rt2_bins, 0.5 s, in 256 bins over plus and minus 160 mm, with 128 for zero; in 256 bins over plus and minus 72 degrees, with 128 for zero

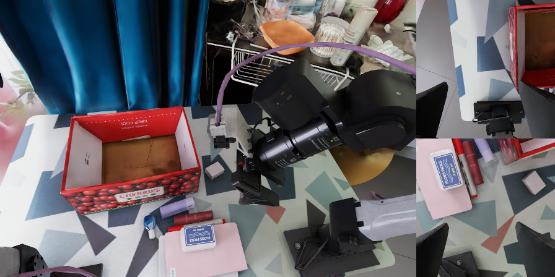R 104 -82 190, 16 55 -82, 96 -27 1, 80. L 274 358 320, 46 1 -89, -1 -100 -1, 87. Camera -82 58 569, 60 -19 -78, -18 -98 10

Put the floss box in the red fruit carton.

0 102 178 70 129 127 145 34 128 128 128 128 128 128 0
